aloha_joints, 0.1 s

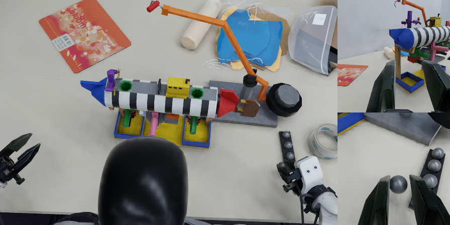R joints 14 -51 -16 11 43 -3 48, 242 -303 47, 81 42 -42, 46 -89 0, 19. L joints 8 47 40 7 -61 0 -78, 224 275 190, 69 -69 21, -70 -71 0, 28. Camera -101 -28 893, 50 1 -87, 3 -100 0
[0.147, 0.822, 0.693, 0.116, -1.060, 0.002, -1.353, 0.34, 0.242, -0.893, -0.278, 0.188, 0.744, -0.052, 0.831, 0.24]

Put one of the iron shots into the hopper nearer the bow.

[0.147, 0.822, 0.693, 0.116, -1.060, 0.002, -1.353, 0.34, 0.281, -0.791, -0.257, 0.079, 0.691, -0.181, 0.790, 0.19]
